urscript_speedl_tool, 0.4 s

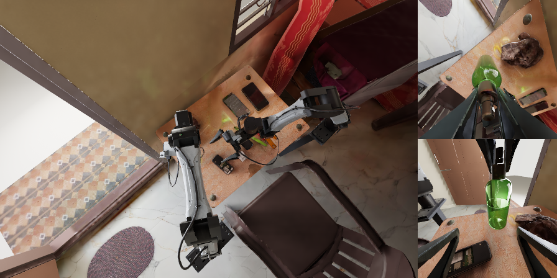R 42 866 182, -84 17 -52, -51 7 86, 98. L -66 781 155, -1 100 1, -5 -1 100, 32. Camera 958, 0 96 26, 100 0 0

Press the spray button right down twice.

speedl(in_tool([0.036, 0.010, -0.004, -0.04, 0.09, -0.03]), a=5) # right
rq_move(0) # right
speedl(in_tool([-0.005, 0.000, 0.000, 0.00, -0.01, 0.01]), a=5) # left
rq_move(126) # left
